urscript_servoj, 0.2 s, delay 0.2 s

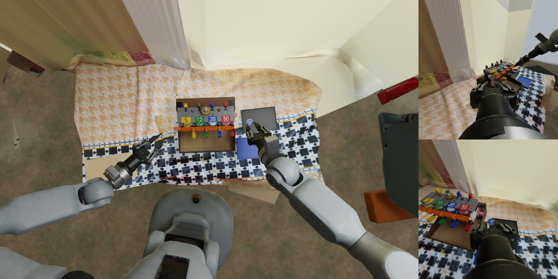R joints 25 33 -91 108 100 -16 23, 557 -177 141, 62 30 -73, 43 -90 -1, 29. L joints -29 -10 119 -127 -64 -20 -24, 435 157 190, 78 -52 -35, -55 -83 0, 23. Camera 364 -40 1082, 10 2 -99, 18 -98 0
servoj([0.4395, 0.5767, -1.5839, 1.8878, 1.7406, -0.2713, 0.4087]) # right
rq_move(183) # right
servoj([-0.5069, -0.1754, 2.0705, -2.2194, -1.1200, -0.3555, -0.4152]) # left
rq_move(197) # left

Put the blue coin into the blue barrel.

servoj([0.5604, 0.6013, -1.4500, 2.0417, 2.0091, -0.4029, 0.6588]) # right
rq_move(255) # right
rq_move(199) # left
